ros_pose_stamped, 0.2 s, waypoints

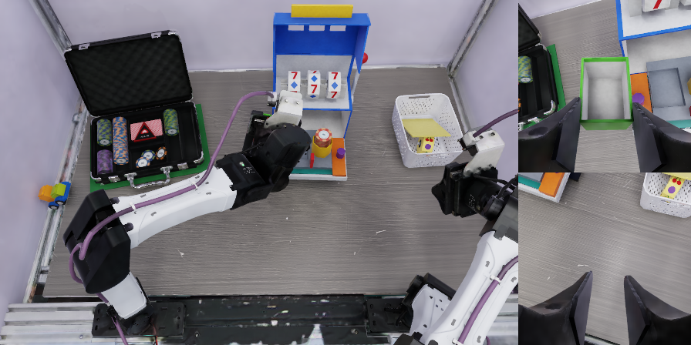R 197 -336 250, 79 21 -57, 26 -97 0, 30. L 345 10 242, 95 0 -32, -8 -97 -23, 48. Camera -168 15 970, 49 1 -87, -1 -100 -2
right_pose: {position: {x: 0.1973, y: -0.3357, z: 0.2502}, orientation: {x: -0.878, y: -0.117, z: -0.459, w: 0.061}}
right_gripper: {position: 0.0300}
left_pose: {position: {x: 0.3450, y: 0.0100, z: 0.2420}, orientation: {x: -0.807, y: 0.098, z: -0.578, w: 0.071}}
left_gripper: {position: 0.0478}

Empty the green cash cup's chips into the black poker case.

right_pose: {position: {x: 0.1973, y: -0.3356, z: 0.2504}, orientation: {x: -0.879, y: -0.117, z: -0.459, w: 0.061}}
right_gripper: {position: 0.0302}
left_pose: {position: {x: 0.3413, y: -0.0346, z: 0.2518}, orientation: {x: -0.799, y: 0.021, z: -0.600, w: -0.016}}
left_gripper: {position: 0.0415}
